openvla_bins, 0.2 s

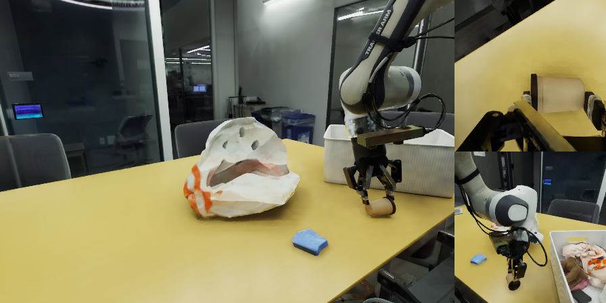R 390 125 656, 17 99 -1, -99 17 0, 57. Camera 343, -3 -96 -26

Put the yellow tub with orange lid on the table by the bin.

128 128 128 128 128 128 255
